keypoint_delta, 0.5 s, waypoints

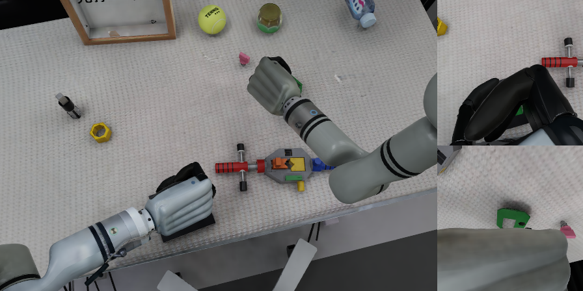R 137 702 373, 31 90 31, -80 7 59, 76, tips -21 81 126, -32 145 136, -29 87 77, -41 86 60, -60 81 54. L -58 650 158, -11 86 49, 99 10 6, 28, tips 17 94 112, 42 117 138, 36 84 80, 49 85 63, 64 81 53. Camera 770, 0 95 32, 100 0 0

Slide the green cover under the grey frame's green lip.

R500506502509497499504492516t500500500i500500500 L500500500508501501493499500t500500500i500500500l500500500
